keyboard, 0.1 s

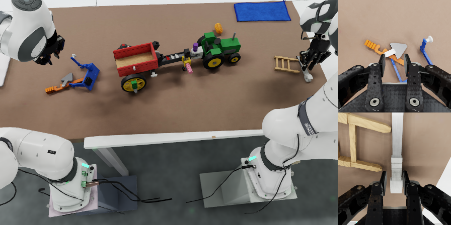R 654 878 672, 1 97 -25, 100 1 9, 30. L -461 731 600, -27 94 21, 59 -1 81, 35. Camera 914, 0 90 44, 100 0 0

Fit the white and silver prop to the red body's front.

R> f3
